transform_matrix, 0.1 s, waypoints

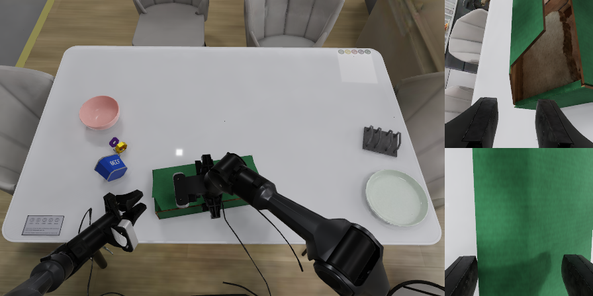R 295 34 136, 19 27 -94, 96 16 24, 63. L 273 203 125, 74 -58 -34, -45 -6 -89, 26. Camera -3 -5 896, 49 -1 -87, -1 -100 1
right matrix: -0.211 0.959 0.188 0.295 0.950 0.156 0.271 0.034 0.231 0.236 -0.944 0.136; gripper: 0.063
left matrix: -0.496 -0.455 0.740 0.273 -0.811 -0.063 -0.582 0.203 0.311 -0.888 -0.337 0.125; gripper: 0.026

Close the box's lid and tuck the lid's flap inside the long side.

right matrix: -0.214 0.959 0.185 0.297 0.949 0.159 0.274 0.035 0.233 0.234 -0.944 0.138; gripper: 0.062
left matrix: -0.493 -0.459 0.739 0.274 -0.813 -0.061 -0.580 0.204 0.311 -0.886 -0.343 0.125; gripper: 0.025
